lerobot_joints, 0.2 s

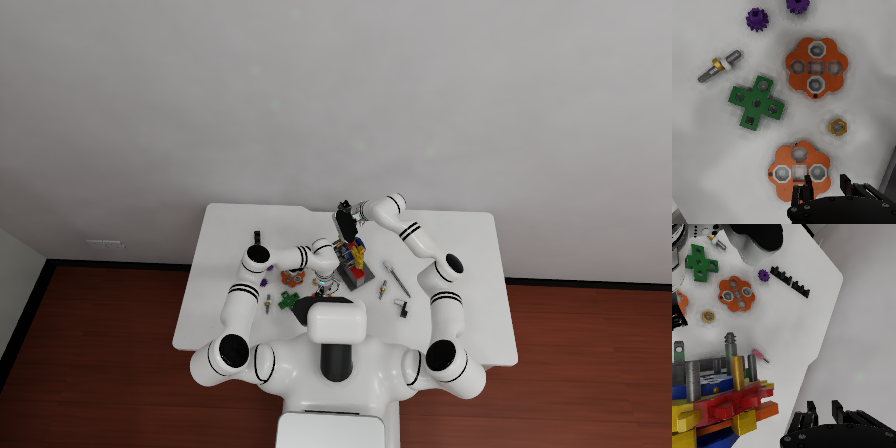R joints 71 101 75 55 58 -66 98, 533 8 241, 42 40 -82, 73 39 56, 23. L joints -79 -106 -21 -56 -84 63 57, 328 60 50, 1 3 -100, 85 -52 0, 38. Camera -157 -18 1373, 50 3 -87, 4 -100 -2
{"right_j1.pos": 70.8, "right_j2.pos": 100.5, "right_j3.pos": 75.1, "right_j4.pos": 55.0, "right_j5.pos": 57.9, "right_j6.pos": -65.9, "right_j7.pos": 97.5, "right_grip.pos": 36, "left_j1.pos": -79.0, "left_j2.pos": -106.1, "left_j3.pos": -20.5, "left_j4.pos": -56.0, "left_j5.pos": -84.1, "left_j6.pos": 62.8, "left_j7.pos": 56.7, "left_grip.pos": 61}

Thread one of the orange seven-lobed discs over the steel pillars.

{"right_j1.pos": 70.8, "right_j2.pos": 100.5, "right_j3.pos": 75.1, "right_j4.pos": 55.0, "right_j5.pos": 57.9, "right_j6.pos": -65.9, "right_j7.pos": 97.5, "right_grip.pos": 37, "left_j1.pos": -78.0, "left_j2.pos": -107.5, "left_j3.pos": -20.0, "left_j4.pos": -54.2, "left_j5.pos": -83.6, "left_j6.pos": 61.7, "left_j7.pos": 57.4, "left_grip.pos": 59}
